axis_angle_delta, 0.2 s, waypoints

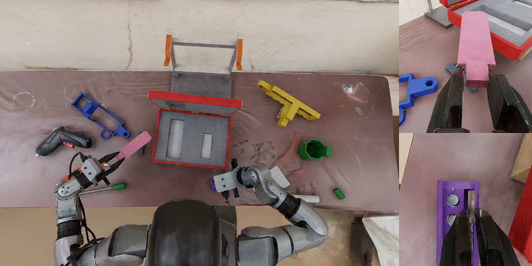R 142 -93 54, -12 50 -86, 97 26 2, 5. L 201 246 111, 62 -70 -35, -75 -66 -1, 20. Camera 158 2 860, 17 -1 -98, 4 -100 2

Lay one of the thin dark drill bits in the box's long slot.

right position: -0.1 0.0 -0.7; rotation: 0.52 0.83 0.22 0.3; gripper: 0.0
left position: 0.0 0.0 0.0; rotation: -0.19 0.55 -0.81 0.1; gripper: 0.0
